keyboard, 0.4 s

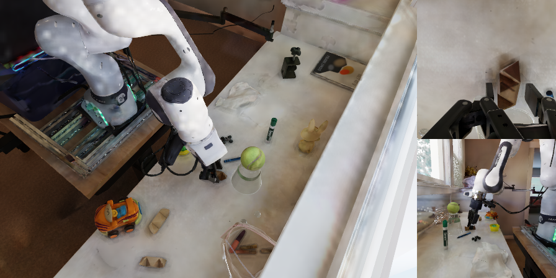R 26 723 381, 27 96 -7, 23 0 97, 44. Camera 745, 0 82 57, 100 0 0

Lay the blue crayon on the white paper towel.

> a6 r29 w3 q1
